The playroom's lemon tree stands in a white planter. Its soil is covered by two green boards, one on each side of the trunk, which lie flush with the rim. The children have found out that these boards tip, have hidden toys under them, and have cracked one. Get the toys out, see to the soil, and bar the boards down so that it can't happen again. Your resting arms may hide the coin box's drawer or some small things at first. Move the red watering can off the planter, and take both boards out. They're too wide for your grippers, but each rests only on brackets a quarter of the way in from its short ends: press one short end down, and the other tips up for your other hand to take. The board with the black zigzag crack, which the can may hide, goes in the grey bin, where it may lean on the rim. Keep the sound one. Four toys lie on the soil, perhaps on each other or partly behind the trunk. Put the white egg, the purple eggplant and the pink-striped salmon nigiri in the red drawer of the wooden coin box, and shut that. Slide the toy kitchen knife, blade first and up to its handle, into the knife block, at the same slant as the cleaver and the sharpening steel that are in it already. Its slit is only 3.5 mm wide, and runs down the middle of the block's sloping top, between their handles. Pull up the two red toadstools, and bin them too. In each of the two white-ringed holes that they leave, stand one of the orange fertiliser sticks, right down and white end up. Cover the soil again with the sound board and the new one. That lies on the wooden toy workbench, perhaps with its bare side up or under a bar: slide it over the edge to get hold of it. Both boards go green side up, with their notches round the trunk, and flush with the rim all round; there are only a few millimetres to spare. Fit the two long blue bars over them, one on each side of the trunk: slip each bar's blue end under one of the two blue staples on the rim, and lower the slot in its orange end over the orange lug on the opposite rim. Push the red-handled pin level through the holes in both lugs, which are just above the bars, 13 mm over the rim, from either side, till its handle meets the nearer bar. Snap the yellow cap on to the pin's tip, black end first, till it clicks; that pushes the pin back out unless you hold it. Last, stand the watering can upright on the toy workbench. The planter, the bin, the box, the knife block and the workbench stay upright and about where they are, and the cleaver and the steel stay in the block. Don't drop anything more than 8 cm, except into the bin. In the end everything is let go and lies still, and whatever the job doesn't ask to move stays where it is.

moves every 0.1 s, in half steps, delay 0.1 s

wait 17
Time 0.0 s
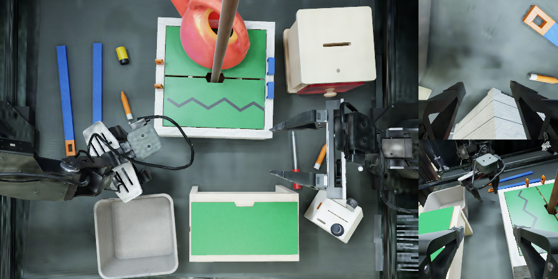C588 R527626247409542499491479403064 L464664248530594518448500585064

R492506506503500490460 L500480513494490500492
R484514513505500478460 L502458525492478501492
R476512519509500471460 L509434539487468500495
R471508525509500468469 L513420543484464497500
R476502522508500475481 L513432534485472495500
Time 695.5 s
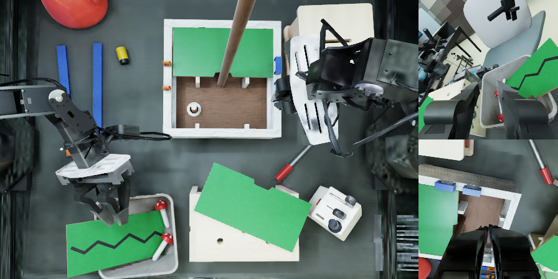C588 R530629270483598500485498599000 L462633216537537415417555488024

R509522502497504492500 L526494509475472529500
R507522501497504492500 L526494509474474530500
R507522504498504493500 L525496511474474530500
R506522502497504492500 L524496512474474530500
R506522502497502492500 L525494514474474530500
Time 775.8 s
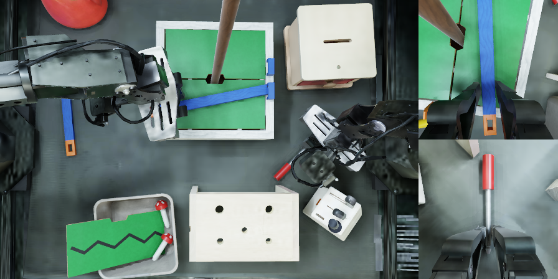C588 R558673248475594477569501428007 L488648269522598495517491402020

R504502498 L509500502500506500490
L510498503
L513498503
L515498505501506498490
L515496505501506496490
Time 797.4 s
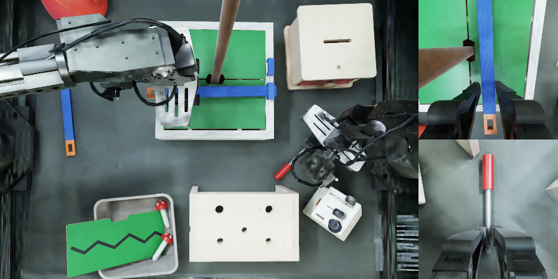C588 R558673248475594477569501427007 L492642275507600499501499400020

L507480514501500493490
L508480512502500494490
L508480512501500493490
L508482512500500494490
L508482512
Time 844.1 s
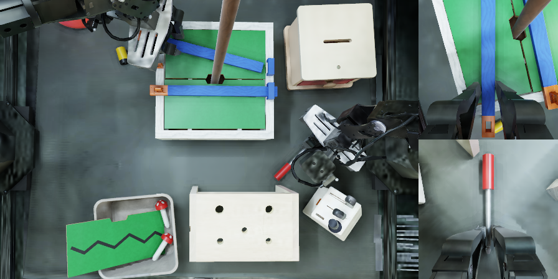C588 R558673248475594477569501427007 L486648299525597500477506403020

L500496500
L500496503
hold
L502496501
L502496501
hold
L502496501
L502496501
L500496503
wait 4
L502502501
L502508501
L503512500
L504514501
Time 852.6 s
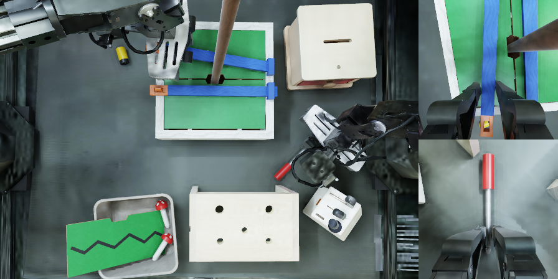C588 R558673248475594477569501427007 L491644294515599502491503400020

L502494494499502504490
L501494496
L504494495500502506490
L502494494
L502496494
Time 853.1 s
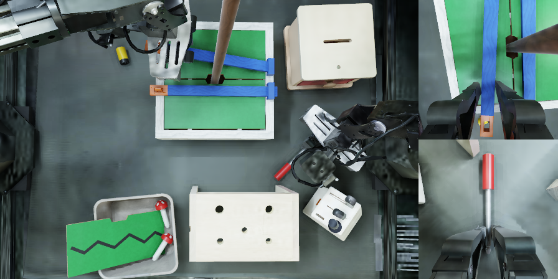C588 R558673248475594477569501427007 L491643294512599501492502400020

L502498494
L504500495
L503498497
L503498497
hold
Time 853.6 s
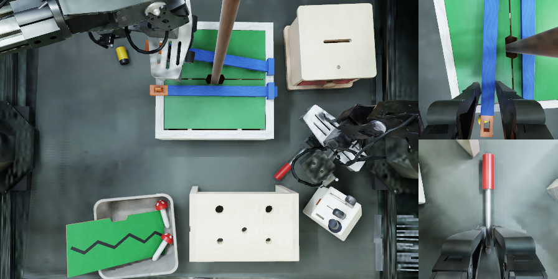C588 R558673248475594477569501427007 L491643294511599501492502400020

hold
L501500496
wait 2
L503500497
hold
L502500491497498500490
L502500486497494500490
L503500484497492500490
L500502484496492502490
L500502487497492500490
L499500489497494500490
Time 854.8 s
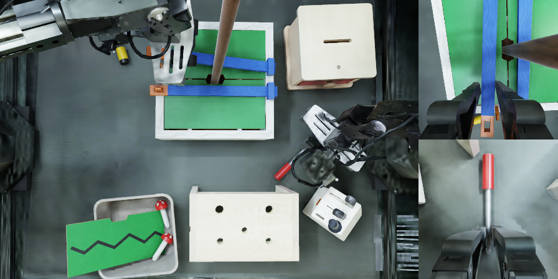C588 R558673248475594477569501427007 L492643292511599500496501400020

L501502490497494500490
L498504493
L498504493498496499490
L498504493498496499490
L495504493498496499490
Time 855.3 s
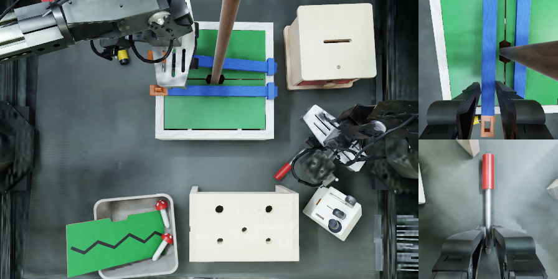C588 R558673248475594477569501427007 L492643290511599500499500400020

L497502492500494497490
L494502495
L494498498
L493496499
L493496499
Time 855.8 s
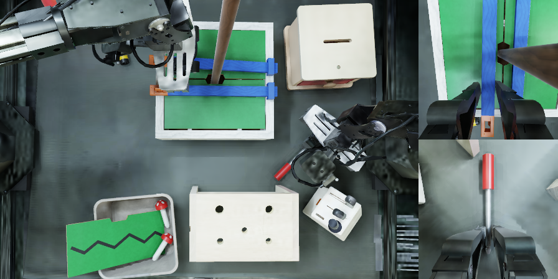C588 R558673248475594477569501427007 L493644289512599500501500400020

L493496499
L493496499
L494496500
L494498500
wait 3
L496498502
L496500502
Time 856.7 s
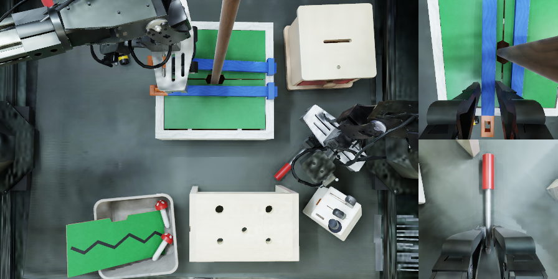C588 R558673248475594477569501427007 L492644289512599500502500400020

L495500503
L495500503
L496502505
L496504505
L496508505
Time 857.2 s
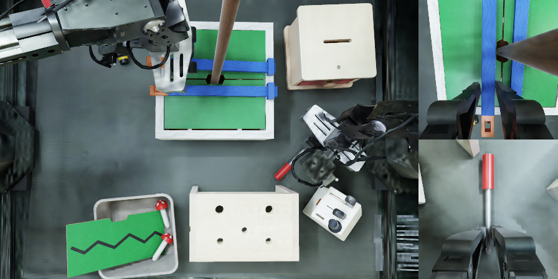C588 R558673248475594477569501427007 L492644289513599500502500400020

L496510505
L496514505
L496516505
L496520505
L495524503
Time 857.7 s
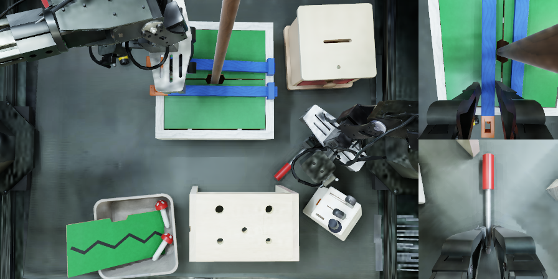C588 R558673248475594477569501427007 L492644289514599501502500400020

L496524505
L493522505
L493518505
L493518505
L493518505
L493518505
L493518505
L492518503
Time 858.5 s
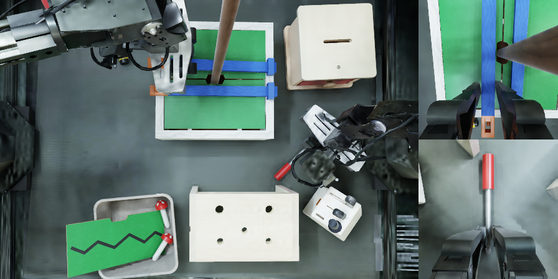C588 R558673248475594477569501427007 L492644289515599501502500400020

L492516503
L495512503
L493512502
L493512502
L493510502
L495508503
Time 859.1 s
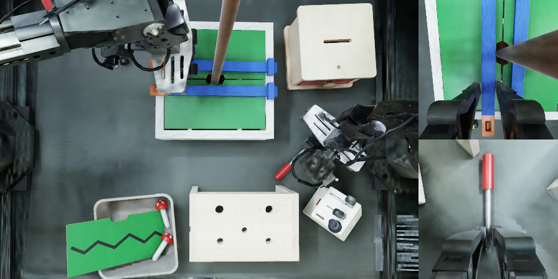C588 R558673248475594477569501427007 L492645289515599500502500400020

L495508503
L495506503
L495504503
L495504503
L495502503
L495504503
L495504503
L495504503
L493504505
L495504503
L495504503
L493504505
L495502503
L495506503
L495510503
L495512503
L493514502
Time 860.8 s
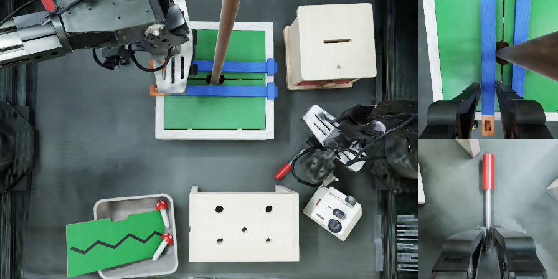C588 R558673248475594477569501427007 L492646288514599500502500400020

L493516502
L493516502
L493512502
L493510502
L495508503
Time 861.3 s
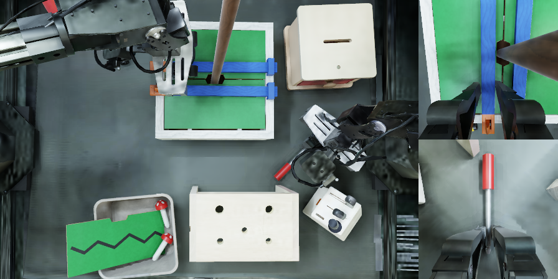C588 R558673248475594477569501427007 L492648288514599500502500400020

L495508503
L495506503
L495506503
L495504503
L495504503
L495504503
L495504503
L495504503
L495504503
L495504503
R503486500 L495504503499500502514
R505472504 L495504503499500502511
R502452510 L492478501499500502509
R498438514 L491448508
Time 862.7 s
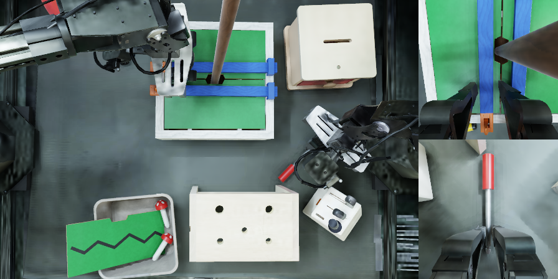C588 R561671247478595476570498428007 L491649288512599499501499400029

R490422523500502506494 L491422508503500497500
R486410525502502507494 L498396506505502491500
R482402521502502507494 L496406499506514487500
R479400516502502507494 L491426492509522487500
R477410512502502507494 L492444491509524487500
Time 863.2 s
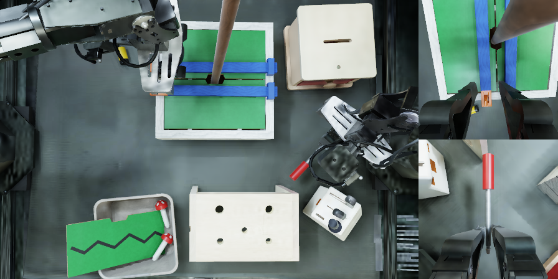C588 R563657250479595475570497428007 L486639287509600499495499400030

R472410508502502507494 L486460485509524489500
R468404504502502507494 L484466481508528491500
R465400501501502508494 L487468478509530489500
R447412491501500508494 L486470480509530489500
R431426483501500508494 L485472477509530489500
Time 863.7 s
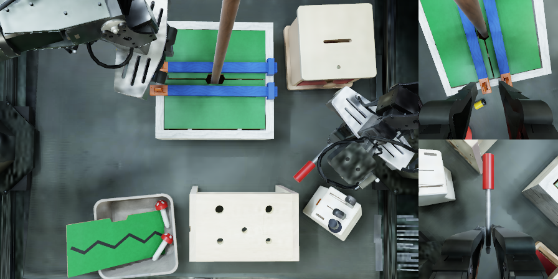C588 R559640250479595476568497427007 L481634284511599502475505403030

R422436478502498507494 L484474479509530489500
R414448474502498507494 L484474479509530489500
R410458473501498508494 L486476480511530491500
R406462472501498508494 L483478480509528492500
R404464471501500508494 L484480481511530491500
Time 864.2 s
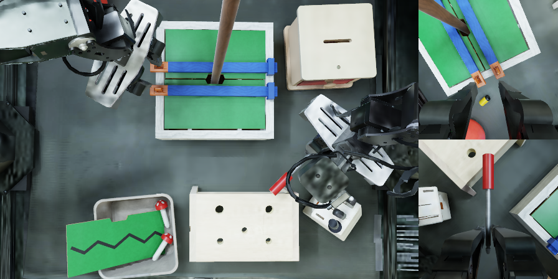C588 R545633245480595476569497428007 L475632280514599504454510412030

R404464471499500510494 L484482481511530491500
R403464469499500510494 L484482481511530491500
R404462471499500510494 L489484482509530492500
R404462468499500510494 L490484484509530492500
R407462467499500510494 L493484484509530492500
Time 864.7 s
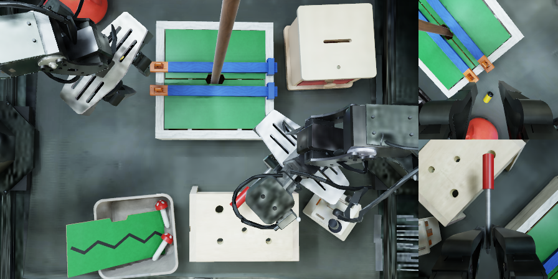C588 R527630239480595476569497427007 L469631277517598507435516426030

R408462466499500510494 L496484483512534492500
R407460467499500510494 L497484482513540490500
R434464478499498510494 L501484480515544492500
R464466487499498510494 L503484481515544492500
R480466496498500511494 L507484482515544492500
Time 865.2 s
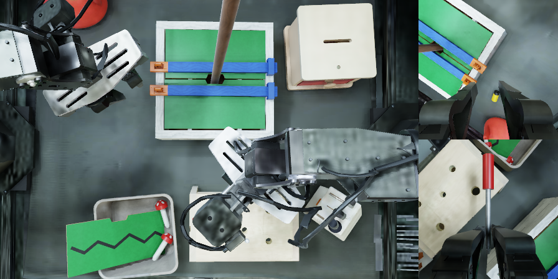C588 R513629234480595477569497428007 L466631274520597510417522449030

R483468496498500511494 L510484482515544492500
R484466494498500511494 L516482482515544492500
R485468495498502511494 L518482482515544492500
R487468494498500509494 L520482483515544492500
R485468495498500509494 L520482483516544493500
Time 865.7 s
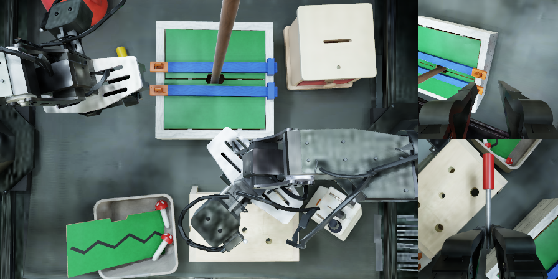C588 R512629234480595477569497428007 L467630270525596512405527483030

R487468494499500510494 L521482481516542493500
R484468494498500511494 L523480483518544492500
R485468495498500511494 L521478481518544492500
R485466495498500511494 L521478481516544490500
R485466495498500511494 L521480481515544492500
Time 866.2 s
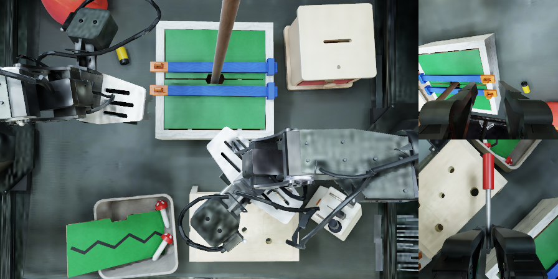C588 R512629234480595477569497428007 L469628267530594514406527522030

R487468494497500510494 L521480481516542493500
R487468494497500510494 L521478481518544492500
R485468495499500510494 L523476480518544492500
R487468497499500510494 L521476481518544492500
R487468497499500510494 L520478480518542492500
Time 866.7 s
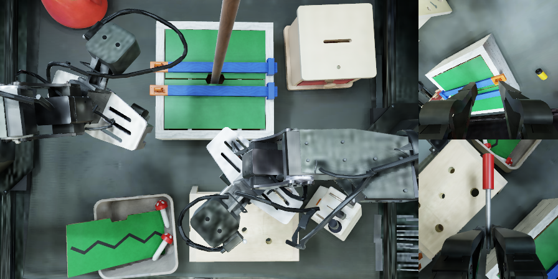C588 R512629234480595477569497428007 L471627264534593515417522551030

R487468494497500510494 L521476479518542492500
R487468494497500510494 L521476479518544492500
R487468494497500510494 L521476479518544492500
R485468495499500510494 L521474479519542490500
R487468497499500510494 L522476477519542490500
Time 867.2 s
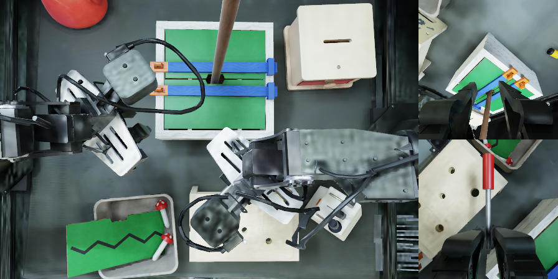C588 R512629233480595477569497428007 L473626260539591515439514578030

R485468495499500510494 L521476476518542492500
R485468495498500511494 L520474477518542492500
R485468495498500511494 L520474477519542490500
R487468494497500510494 L521474476519542490500
R487466494497500510494 L521474476519542490500
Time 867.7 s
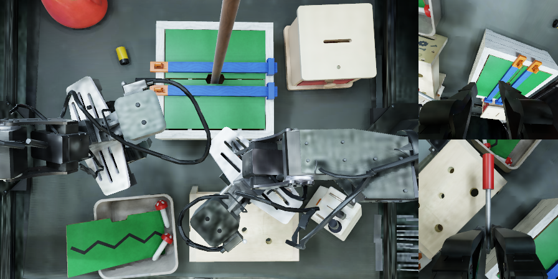C588 R512629234480595477569497428007 L475624257545588515467501594030

R488468495498500509494 L519474474521542491500
R487468497499500510494 L519474474521542491500
R485468495499500510494 L521472473519542490500
R485468495498500511494 L518472473519542490500
R485468495498500511494 L519470472519542490500
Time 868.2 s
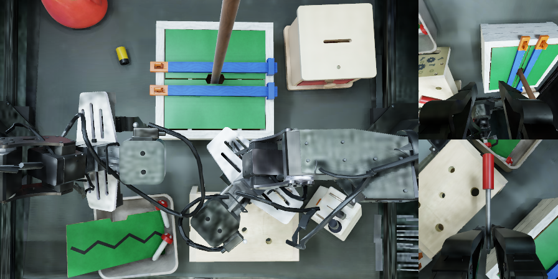C588 R512629234480595477569497428007 L477622252550586514499485599030

R485468495498500511494 L519472472519542490500
R487468494497500510494 L519472472519540490500
R485468495497500510494 L518472470520540488500
R485468495499500510494 L518470470520540488500
R487468497499500510494 L517470467520540488500
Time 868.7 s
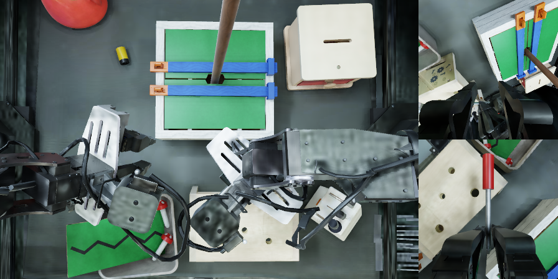C588 R512629233480595477569497428007 L479619248554583512529469590030

R485468495499500510494 L516470469520540488500
R487468494497500510494 L516470466520540488500
R487468494497500510494 L516470466519540490500
R487468494497500510494 L516470466520540488500
R485468495499500510494 L516470466520540488500
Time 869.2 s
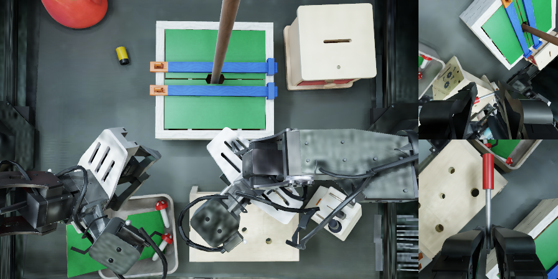C588 R512629233480595477569497428007 L480617243559580509553453570030

R487468497499500510494 L514470465520540488500
R485468495499500510494 L513470466520540488500
R485468495498500511494 L513468464520540488500
R485468495498500511494 L511470462520538488500
R485466495498500511494 L510468464522536487500
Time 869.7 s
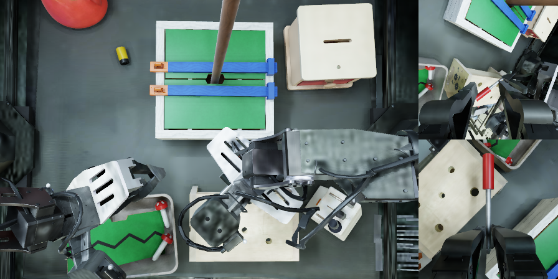C588 R512629234480595477569497428007 L482614237563577505569441541030

R487470494498500509494 L511474472512524489500
R487468494498500509494 L509474474509522489500
R487468494497500510494 L510476477509522489500
R485466495498500511494 L509474474509522489500
R485468495498500511494 L507476477506518490500
